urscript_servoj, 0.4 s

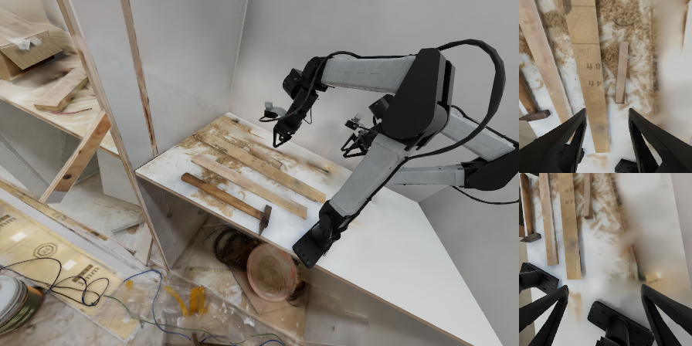R joints 5 46 49 -73 -19 -12, 154 -113 168, 31 35 -89, 37 -90 -23, 98. L joints -15 99 83 -69 -4 -37, 329 105 135, 11 4 -99, 38 -92 0, 59. Camera 56 554 420, 41 -62 -67, -61 -73 30
servoj([0.0835, 0.7964, 0.8529, -1.2655, -0.3287, -0.2017]) # right
rq_move(1) # right
servoj([-0.2531, 1.7299, 1.4551, -1.2021, -0.0692, -0.6435]) # left
rq_move(101) # left

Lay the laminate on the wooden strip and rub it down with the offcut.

rq_move(0) # right
servoj([-0.2487, 1.7222, 1.4714, -1.2079, -0.0730, -0.6359]) # left
rq_move(100) # left
